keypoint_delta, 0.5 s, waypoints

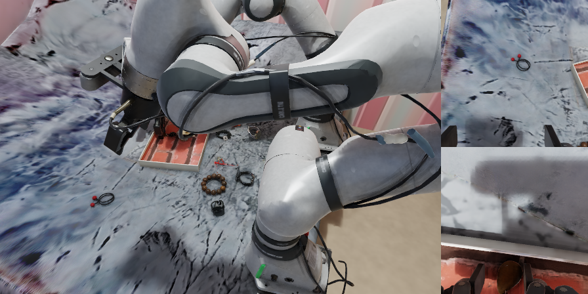R -258 747 952, -2 100 0, 2 0 100, 45. L -198 379 461, -42 89 19, 40 -1 92, 89. Camera 767, 0 66 76, 100 0 0

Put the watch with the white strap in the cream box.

R504500500500499500501499500
